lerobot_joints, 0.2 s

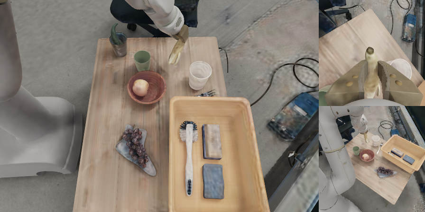R joints 62 29 -18 110 -13 12 11, 680 186 181, 46 21 -86, 72 -65 23, 27. Camera 549 -411 784, 3 45 -89, 100 -6 1
{"j1.pos": 61.7, "j2.pos": 29.3, "j3.pos": -17.9, "j4.pos": 110.3, "j5.pos": -13.1, "j6.pos": 12.2, "j7.pos": 10.6, "grip.pos": 18}

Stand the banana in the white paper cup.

{"j1.pos": 70.3, "j2.pos": 30.1, "j3.pos": -30.7, "j4.pos": 118.8, "j5.pos": -11.6, "j6.pos": -2.1, "j7.pos": 14.5, "grip.pos": 0}
